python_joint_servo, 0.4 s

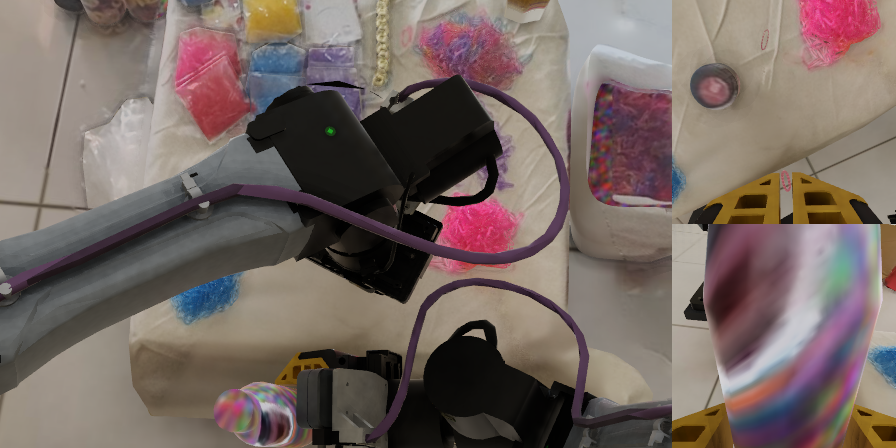R joints 66 100 18 61 -24 -13, 90 57 288, -2 95 -32, 100 5 8, 47. L joints -56 106 88 -63 1 -29, 215 -6 338, 8 -13 -99, -44 -89 8, 2. Camera 1 3 1080, 31 3 -95, 6 -100 -1
right.servo_j([1.152, 1.737, 0.321, 1.059, -0.417, -0.230])
right.gripper.move(0.047)
left.servo_j([-0.969, 1.851, 1.544, -1.108, 0.010, -0.510])
left.gripper.move(0.002)

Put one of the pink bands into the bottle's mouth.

right.gripper.move(0.004)
left.servo_j([-1.011, 1.536, 1.554, -1.290, 0.059, 0.073])
left.gripper.move(0.000)
